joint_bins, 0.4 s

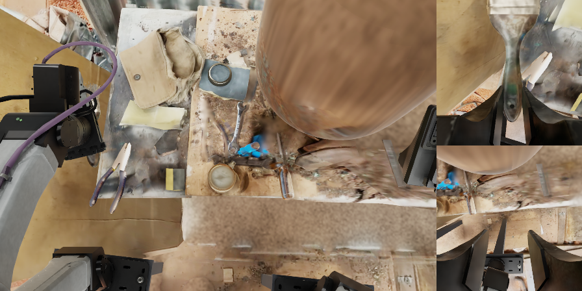R joints -20 65 90 -77 -12 -15, 222 -281 317, 63 -1 -78, -1 -100 0, 49. L joints 7 72 50 -45 -8 -13, 248 276 108, 37 19 -91, 38 -93 -4, 22. Camera 55 1 778, 32 2 -95, 11 -99 1

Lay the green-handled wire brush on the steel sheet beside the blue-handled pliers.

128 128 128 128 128 128 146 138 133 112 154 132 138 0
